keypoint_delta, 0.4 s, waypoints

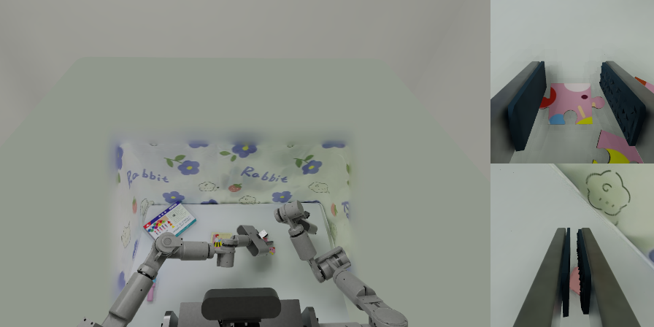R 343 1130 634, 59 75 29, 67 -26 -69, 4. L 144 1223 605, 61 69 39, 53 1 -85, 38. Camera 1239, 2 74 68, 100 -2 0

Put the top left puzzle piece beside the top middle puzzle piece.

R500500500503499497497501503 L467421504447532530421535494
